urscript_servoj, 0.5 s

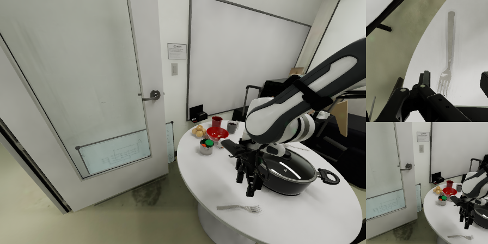R joints 40 58 -17 -100 55 139 109, 515 287 91, -21 29 -93, 78 -53 -34, 70. Camera 410 657 537, 72 -51 -47, -57 -82 1
servoj([0.7064, 1.0062, -0.2979, -1.7444, 0.9636, 2.4173, 1.8990])
rq_move(57)

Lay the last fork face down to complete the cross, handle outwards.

servoj([0.6763, 1.1236, -0.3412, -1.5135, 0.8505, 2.1864, 2.0397])
rq_move(55)
